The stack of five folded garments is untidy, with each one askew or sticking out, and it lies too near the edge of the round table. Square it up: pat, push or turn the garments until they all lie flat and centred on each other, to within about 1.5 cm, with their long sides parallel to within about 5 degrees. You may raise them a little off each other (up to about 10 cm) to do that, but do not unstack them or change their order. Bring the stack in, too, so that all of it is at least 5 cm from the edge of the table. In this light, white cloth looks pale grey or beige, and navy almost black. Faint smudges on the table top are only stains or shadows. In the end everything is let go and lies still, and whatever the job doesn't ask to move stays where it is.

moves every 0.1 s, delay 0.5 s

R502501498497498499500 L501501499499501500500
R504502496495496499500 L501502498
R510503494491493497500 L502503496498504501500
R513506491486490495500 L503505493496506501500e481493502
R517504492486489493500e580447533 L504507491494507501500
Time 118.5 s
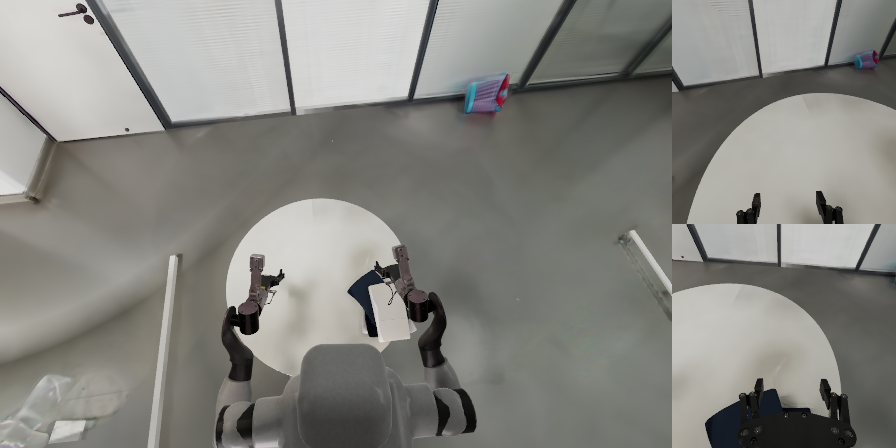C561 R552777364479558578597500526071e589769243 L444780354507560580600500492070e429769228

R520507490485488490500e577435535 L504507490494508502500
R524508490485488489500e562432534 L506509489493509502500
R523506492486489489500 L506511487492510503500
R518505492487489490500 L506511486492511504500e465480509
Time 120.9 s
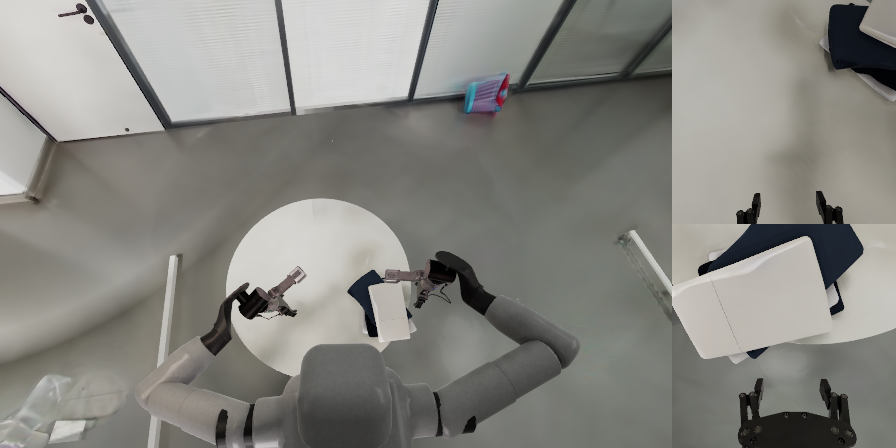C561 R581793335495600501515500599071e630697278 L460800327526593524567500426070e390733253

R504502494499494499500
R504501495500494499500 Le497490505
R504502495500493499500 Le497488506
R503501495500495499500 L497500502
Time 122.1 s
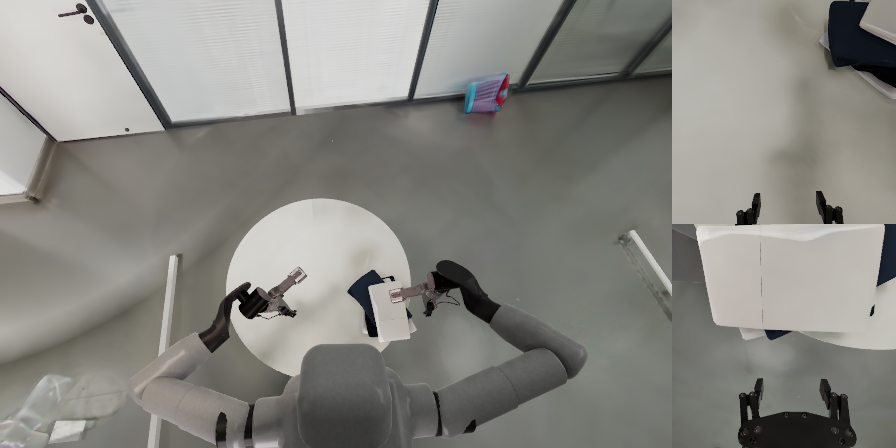C561 R585795329500600500488500599071e632697273 L460800327526594523567500426070e388727256

R500513500
R500527500
R500536498
R500538498
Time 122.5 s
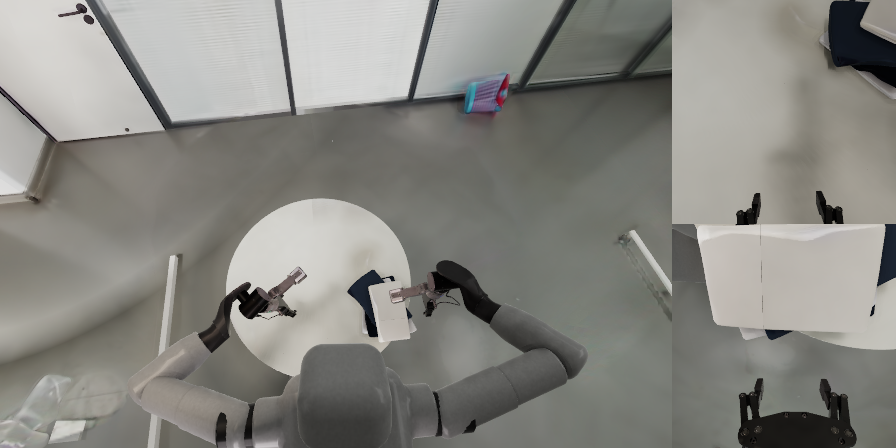C561 R585795329500600500488500599071e632697273 L460800327526594523567500426070e388727256

R501537498
R500538497
R499538497
R499535497
R493531498
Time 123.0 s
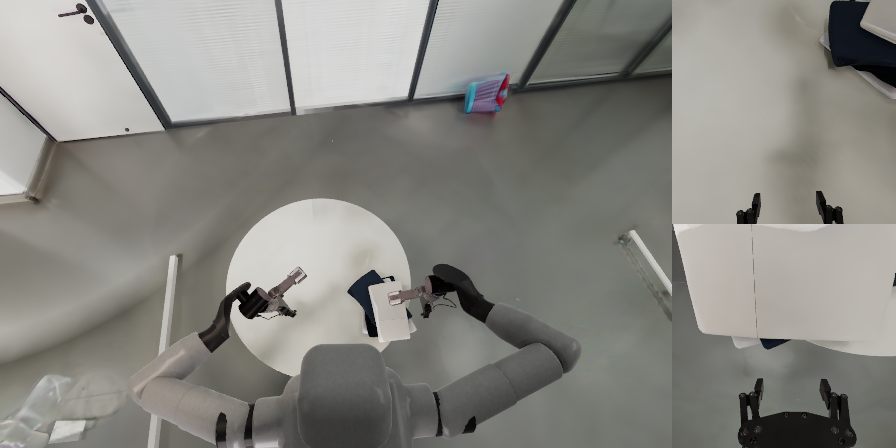C561 R585805330500600501488499599071e631699277 L460800327526594523567500426070e388727256

R486528498
R475517500e488517515
R467506502e488515515
R462501503
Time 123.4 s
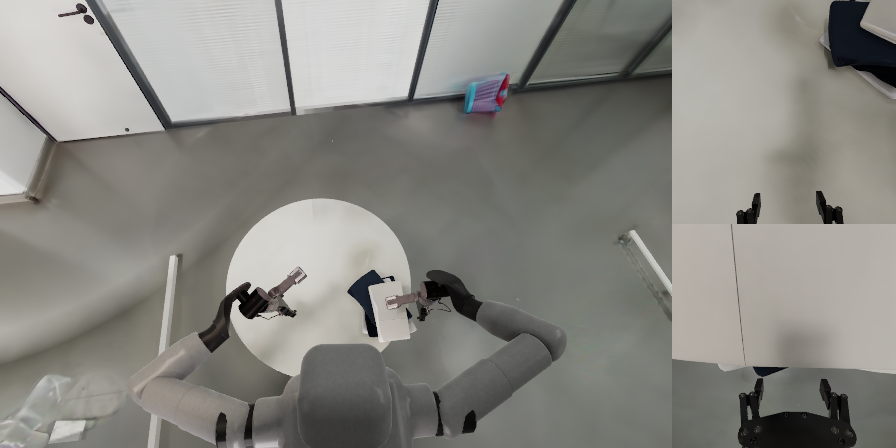C561 R585817330500600501488499599071e628702282 L460800327526594523567500426070e388727256

R458500504
R457500503
R456499505500497502500
R457499504500497502500
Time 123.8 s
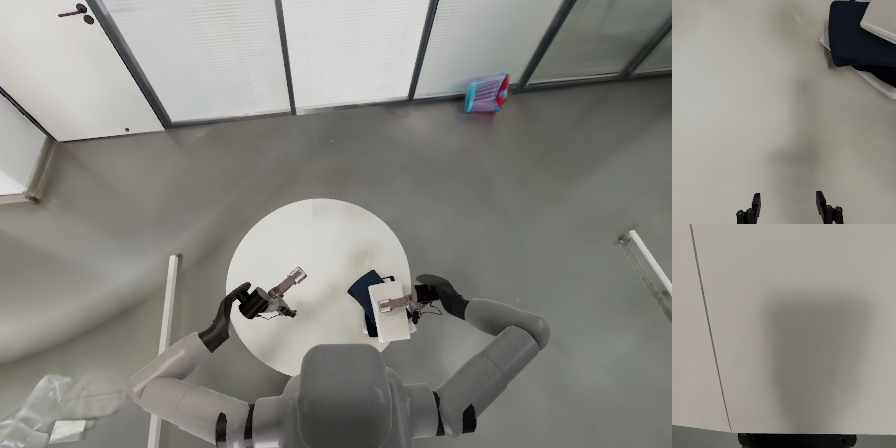C561 R579828329501600500489500599071e622708289 L460800327526594523567500426070e388727256

R456500504500497501500
R456500503500497501500
R458499503500497502500
R471499502
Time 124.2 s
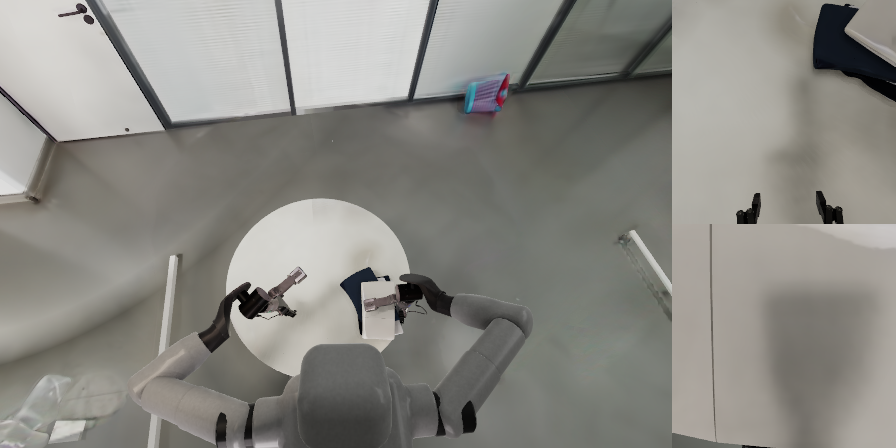C561 R566828330501600500489500599071e616712295 L460800327526594523567500426070e388727256

R476500502
R477500502
R474499502500498502500
R477499501
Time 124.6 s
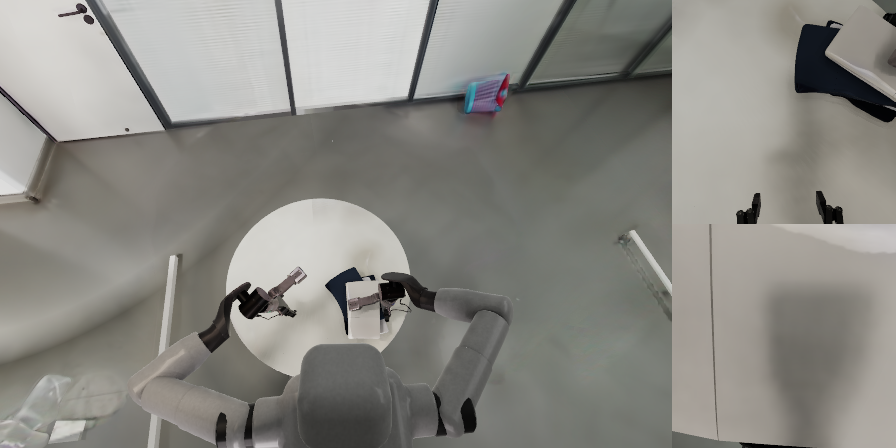C561 R551828331502600500486500599071e608715302 L460800327526594523567500426070e388727256

R484499501
R486499500
R486499500
R485499500500498501500
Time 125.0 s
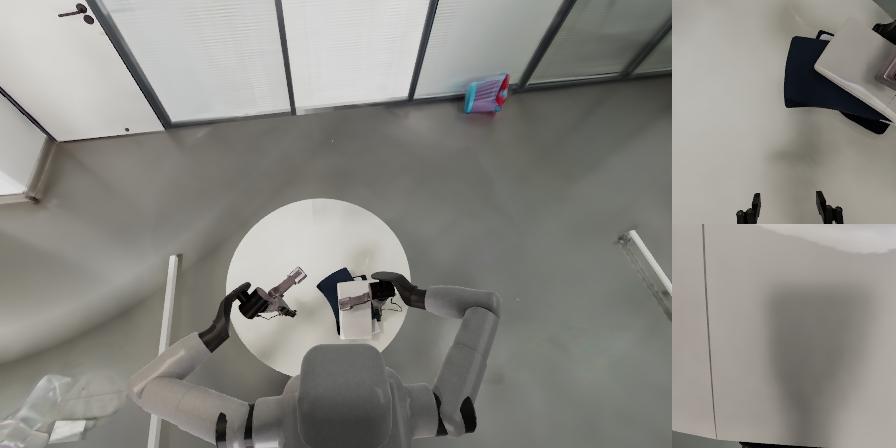C561 R544828332501600500485500599071e603717305 L460800327526594523567500426070e388727256

R485499500
R486499500
R487499500
R490499500
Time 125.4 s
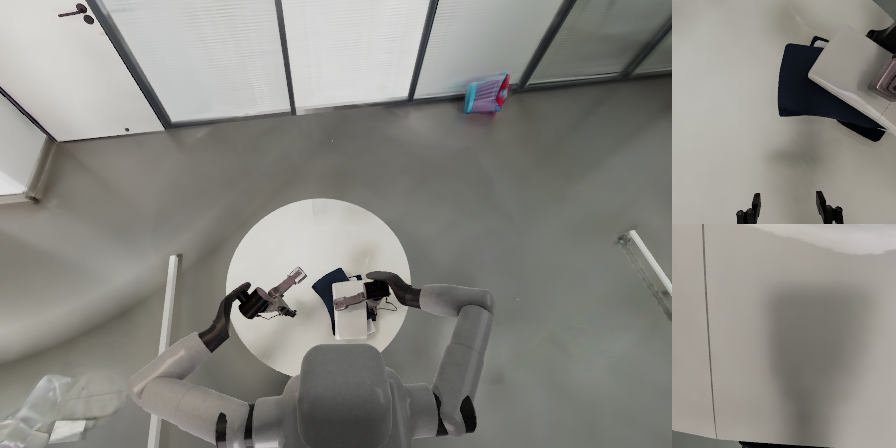C561 R540828332501600500485500599071e600718306 L460800327526594523567500426070e388727256

R492499500
R493499500
R493499500
R494499500
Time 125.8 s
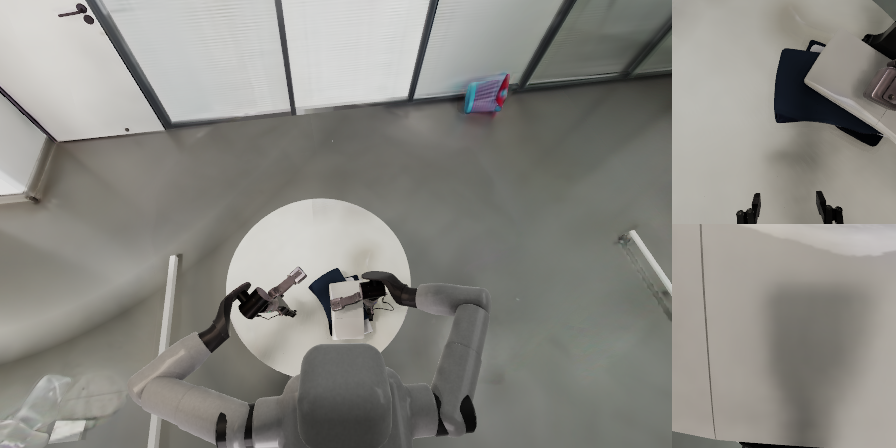C561 R537828332501600500484500599071e598719308 L460800327526594523567500426070e388727256

R494499500
R495499500
R496500500
R498500499
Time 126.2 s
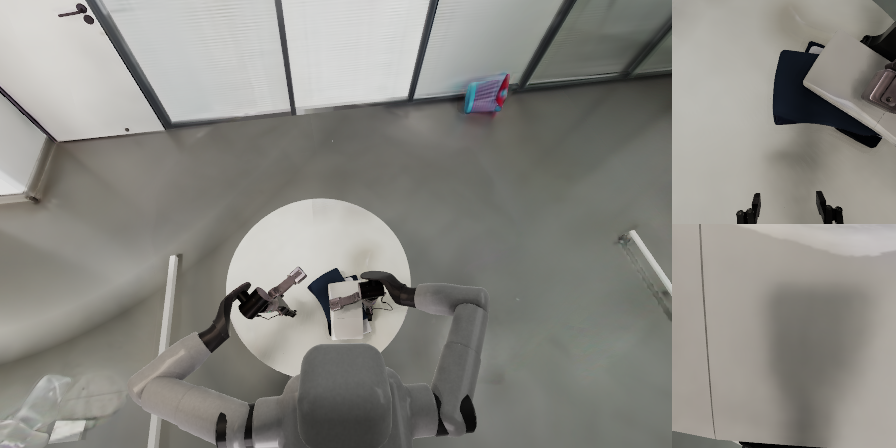C561 R536828332501600500484500599071e597719308 L460800327526594523567500426070e388727256

hold
hold
hold
hold
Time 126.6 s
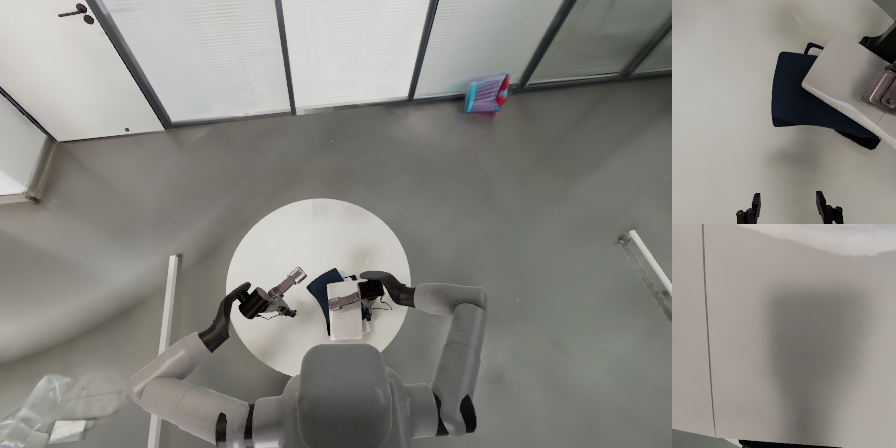C561 R535828332500600500483500599071e597719308 L460800327526594523567500426070e388727256

hold
hold
hold
hold
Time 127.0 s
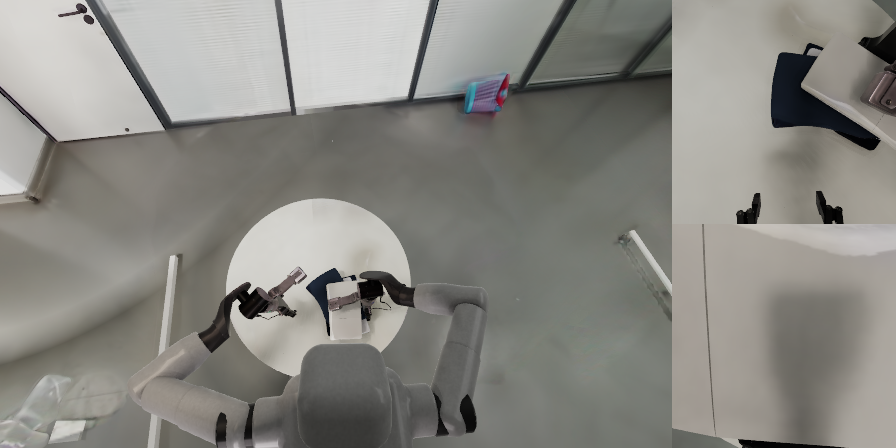C561 R535828332500600500483500599071e597719308 L460800327526594523567500426070e388727256

hold
hold
hold
hold
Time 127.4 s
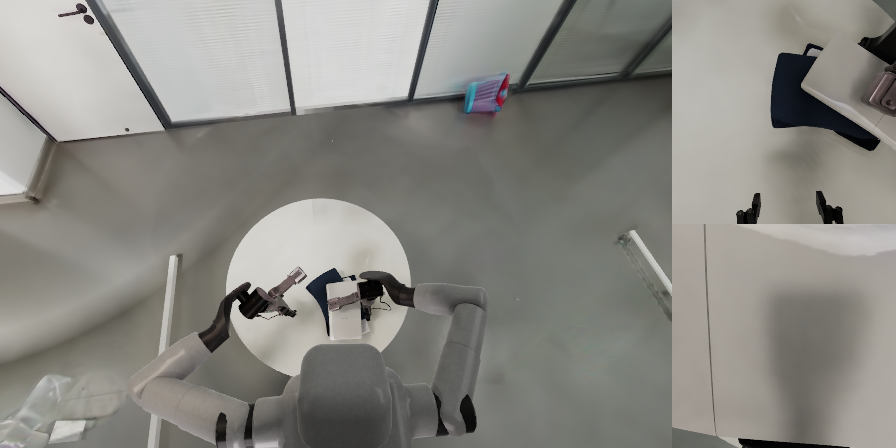C561 R534828332500600500483500599071e597719308 L460800327526594523567500426070e388727256

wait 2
R508496501 L507501501498505502500
R515491501 L514501501497509503500
R516482499500502500500 L523501503497513504500
R514476497501504500500 L526503504497515506500
R510473495501504500500 L528503504497516506500e521486545
R508472495501504500500 L527502505497516507500e523481545
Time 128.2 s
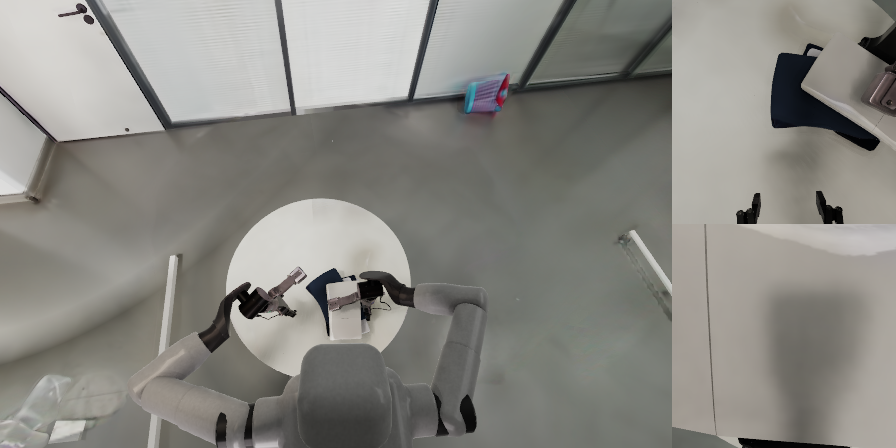C561 R534828332500600500483500599071e597719308 L460800327525594522566500425070e389727258

R505476493501505501500 L526501506498516507500
R501480490501505502500 L527502506498516507500
R499483488501504502500 L527503505498516507500
R499485488501504501500 L525502505499516507500
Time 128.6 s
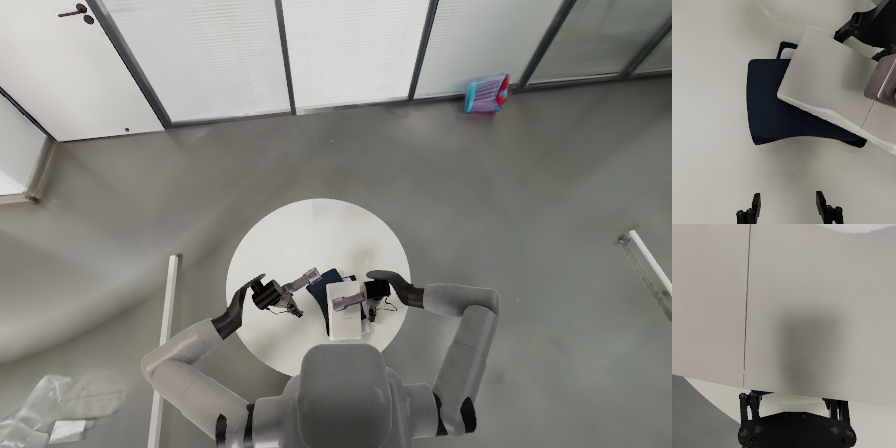C561 R538820329498600499485501599071e603715305 L468802328523597513551499414070e394726270

R501491493501503500500 L516501504500510505500e523479523
R500495496500502501500 L513502503500507504500e520482518
R499496497500503501500e501494500 L511503504501507504500
R499496497e500493501 L513503502500507503500
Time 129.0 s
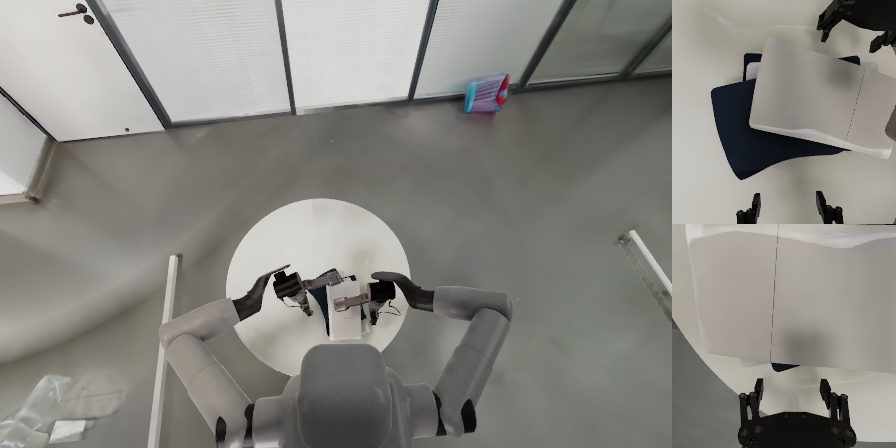C561 R538812325496600499490501599071e609712303 L478803329517598505534499406070e402720284

R501496499 L511503501500505502500
R502498500 L506502501500503501500
R500502502 L504503500e508490506
R499504504 L504504501e509490506
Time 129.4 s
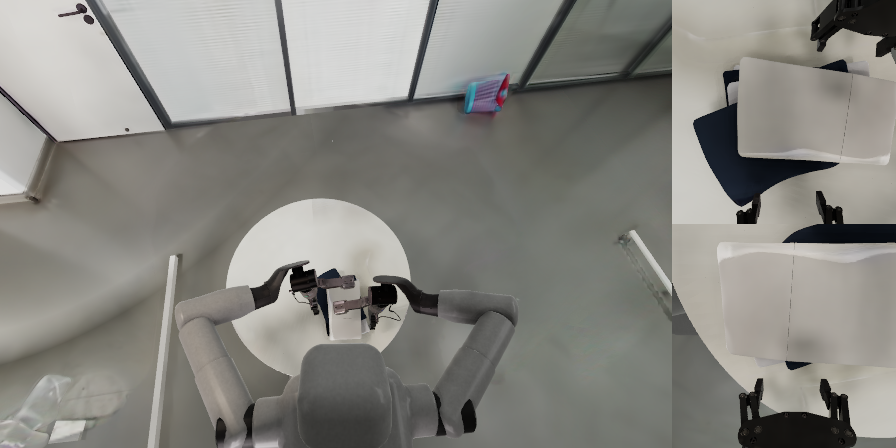C561 R536807320493600498493501600071e611711300 L486804331509600501517500401070e413713296

R498504503e494496506 L505504502
R498504504e493494507 L505505501
R499504505 L506506500
R501503505 L504504499e506496503
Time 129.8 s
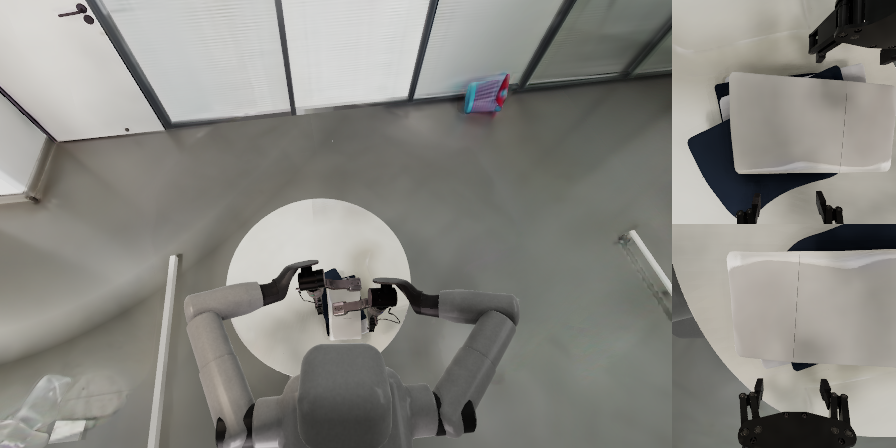C561 R536806318492600499494501600071e611710301 L489805331508600500512499401070e418711299

R503502504 L502502498e504495503
R504502504
R504502503
R504502503
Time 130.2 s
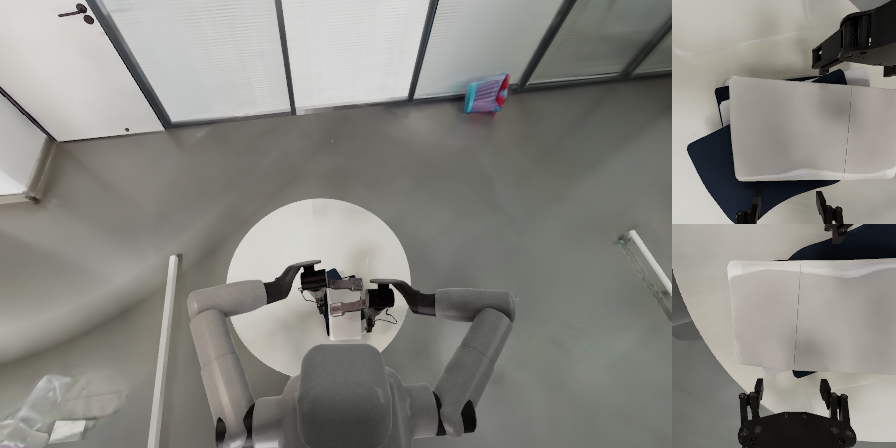C561 R533807318492600498494501600071e609710302 L491807332507600501511500401070e421709301

R503501502
R502501502
hold
hold
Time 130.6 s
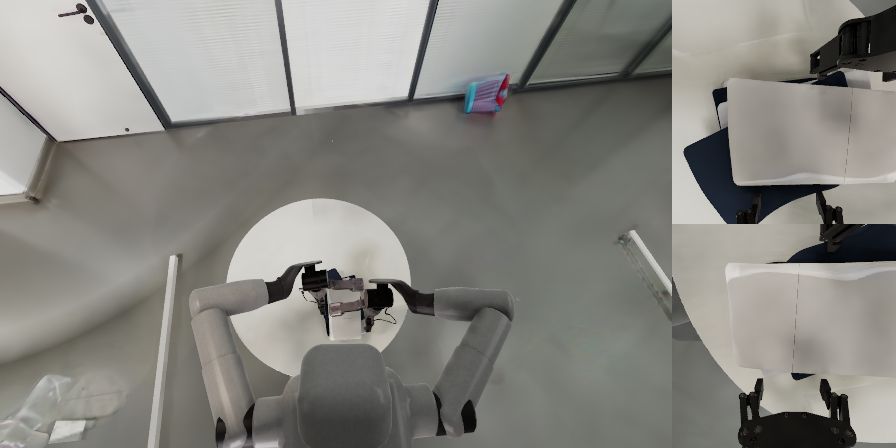C561 R533807318492600499494501600071e609710303 L491808332507600500511499401070e422709301

hold
hold
R494500500500501500500 L506500501
R489500500500502500500 L512499503500502500500
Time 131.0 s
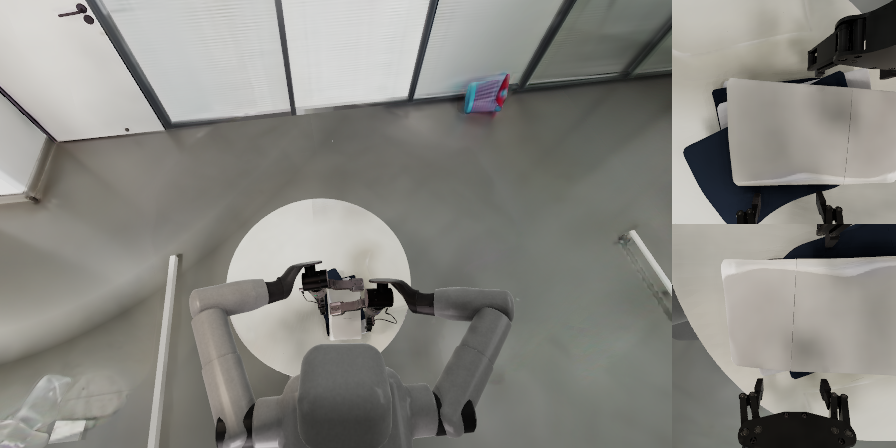C561 R534808319493600499495501600071e608710303 L492808332507600500511500401070e422709301

R487499499 L512499502
R490499499 L508498502
R493497504500497501500e491486509 L501497501500496500500e504492502
R493495508500493502500e489476511 L498496501500493500500e499492501
R492494516501488501500 L495496503501491500500
R491496518501486501500 L494497502500488499500
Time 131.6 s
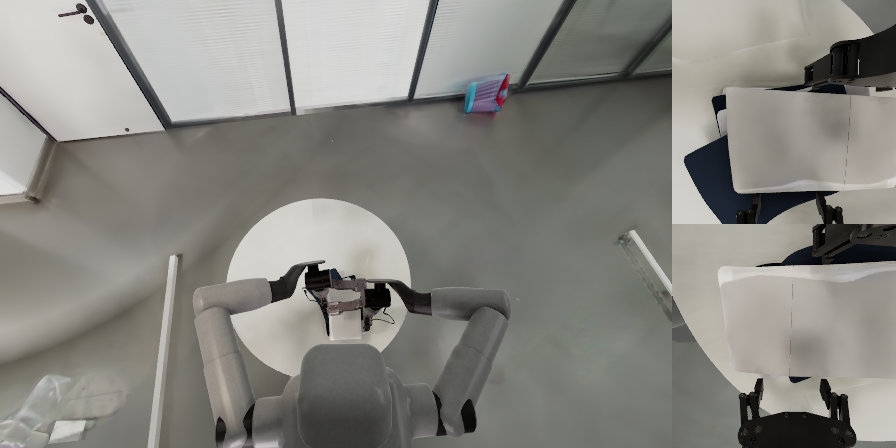C561 R532808319494600500496500600071e607711304 L494808332507600500510500400070e424709302

R490497520501484501500 L493498501500485498500
R490497520500483501500 L493498500500484498500e487509493
R489497521500483501500 L494499500499484498500e489506494
R488498522500483501500 L493497504501484499500
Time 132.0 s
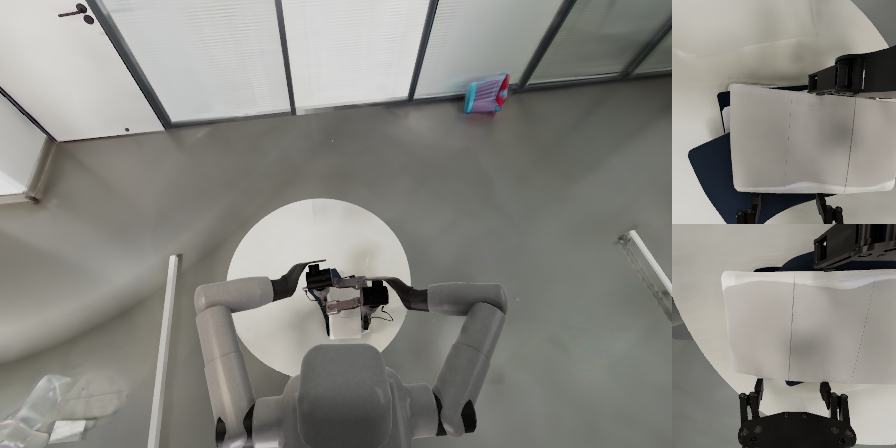C561 R531808321494600499491501600071e603706307 L493807333505600501516500401070e425707303

R488498519500484501500 L495497503501485498500
R488498517500485501500 L496498502500486498500
R489499513499488501500 L497498502500488498500e497492500
R490499510499490500500 L499498503501491499500e500485503
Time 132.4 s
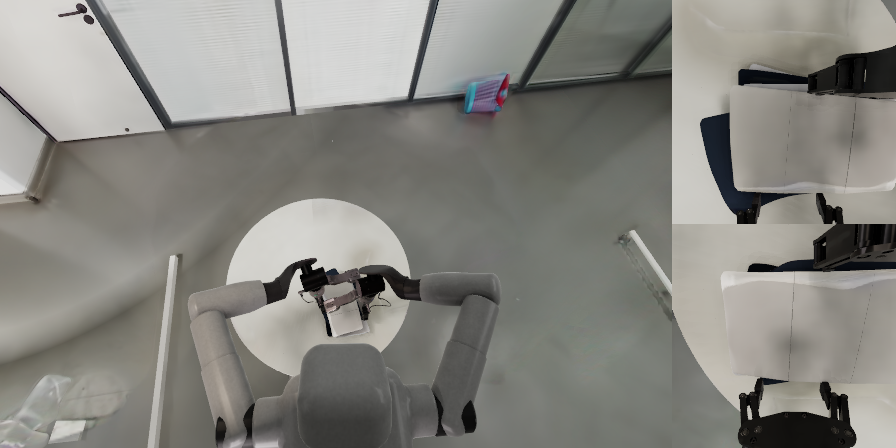C561 R528808329494600498470500595071e596700311 L489807333505600502537500407070e420712300

R493499502499497501500 L499497507502498500500
R495499496499503501500 L501497507501504499500
R503499499501501498500 L495498497498504501500e504484504
R508500503502496496500 L489500489497502504500e504479505
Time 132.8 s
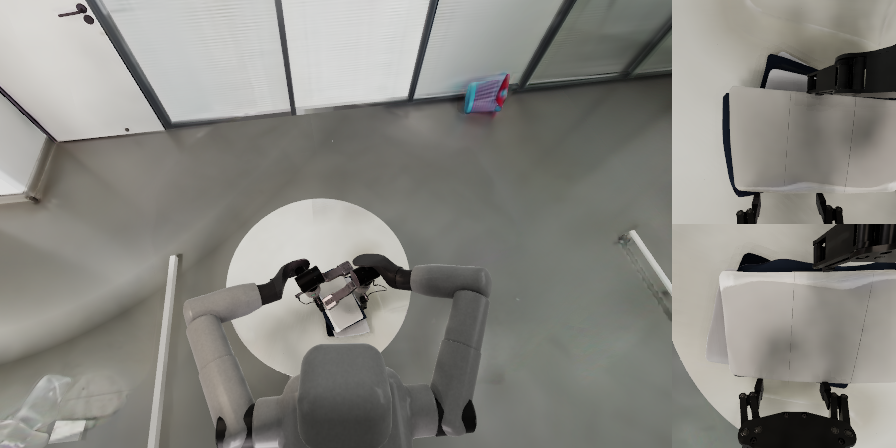C561 R525807337494600497452499588071e590697314 L485807333504600503554500416070e417715297

R512500506503496496500 L486500489498502506500
R508500504502498497500 L491500493498501504500
R503504502 L496505496
R501508500 L498508498e508486505
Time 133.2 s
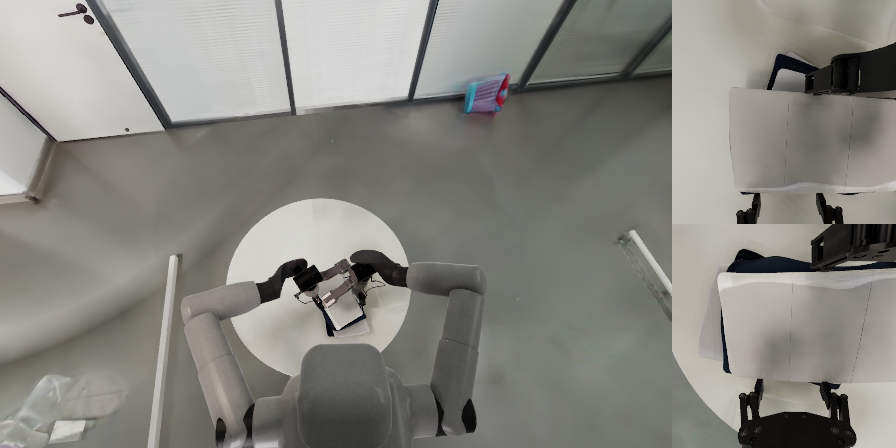C561 R524807340495600497448500586071e587696315 L484807333505600503557500418070e417711298

R501509500e502510500 L499510498e511483506
R501508499e503510500 L497507502
R500508499 L497507501
R501508500 L498507500e507492503
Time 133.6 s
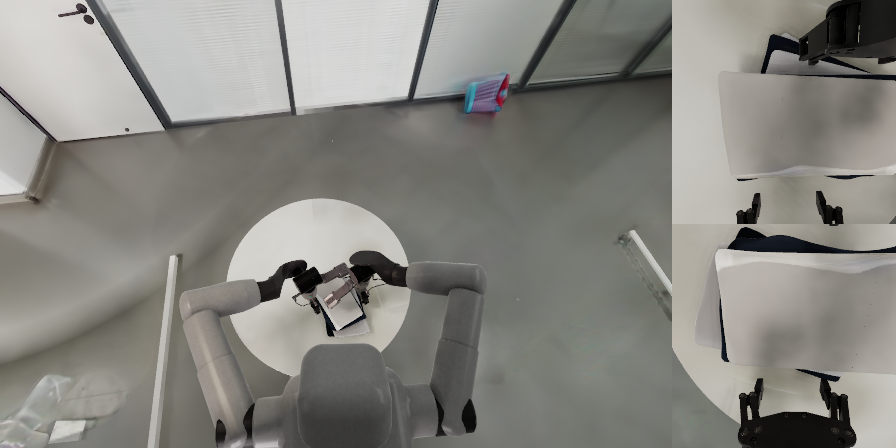C561 R527808342500600500445500584071e586695315 L481807330500600500555500417070e418705300

R500507500 L499508499e509489504
R499504500 L498504501
hold
hold
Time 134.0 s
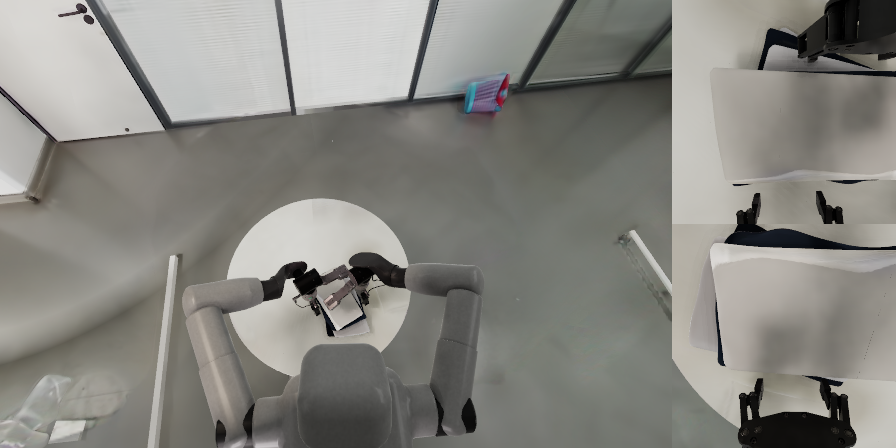C561 R527811341501600500445500583071e586698315 L481810330500600500555500417070e421702301

hold
hold
R495500496499499501500 L504500503
R490500493 L509500505501499499500
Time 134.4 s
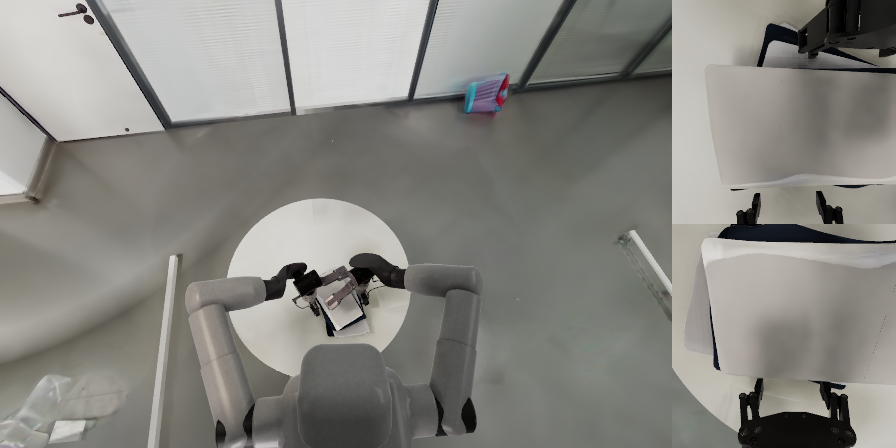C561 R528813342500600500445500584071e586700315 L480812329500600500555500417070e423700302

R489499493 L510499505
R490498494 L509498504e513492504
R498496492500503500500 L509497502500503500500e515489505
R502495487500505501500 L509495503501506500500
R507497479499508501500 L513496502501509499500
R510499475498510501500 L516497499500511499500
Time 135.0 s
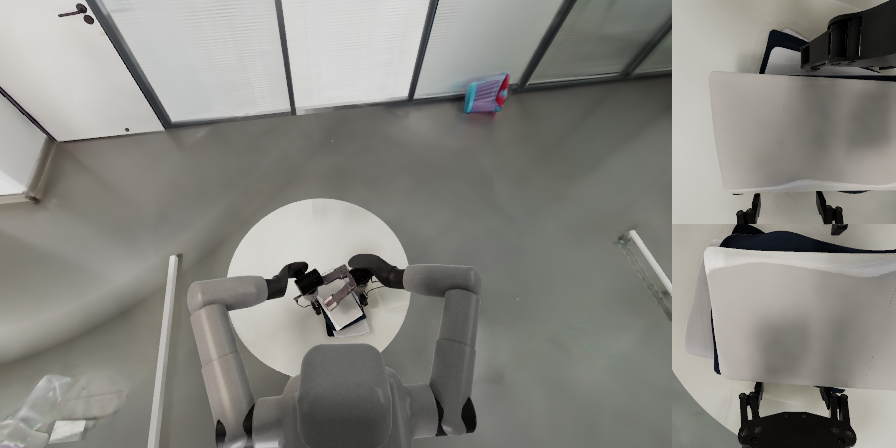C561 R526813341500600500445500583071e585700315 L481812331500600500556500417070e424700303

R511500474498511501500 L518498496500511499500
R511500475498511501500 L519498496500511499500
R509500478498509501500 L517499496500510499500
R506500481499507501500 L515499496500508499500
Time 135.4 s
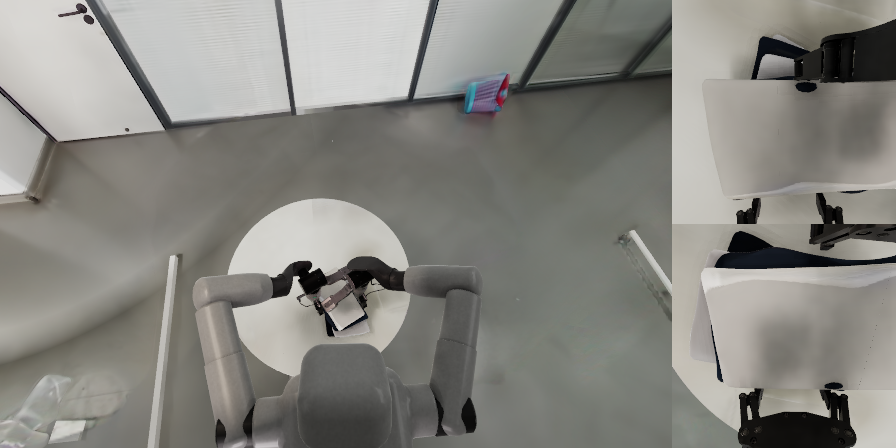C561 R527812338500600502450499586071e587700315 L484812331499600500551500414070e429697305

R502499488499504501500 L510499498500504499500
R500499493 L506499498
R504501498498500505500 L498501498501501495500
R509503501497499508500 L492503497502501492500
